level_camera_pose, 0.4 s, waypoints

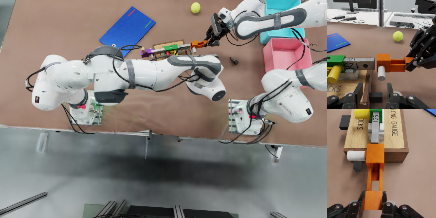R 272 922 637, -51 86 -9, -19 -1 98, 26. L 202 886 512, -17 49 85, 98 0 19, 41. Camera 1035, 0 98 22, 100 0 0
R568731409449586491481499598026 L550722378483549585598500519041

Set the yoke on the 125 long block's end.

R568731409449586491481499598000 L550721378483550585598500519042
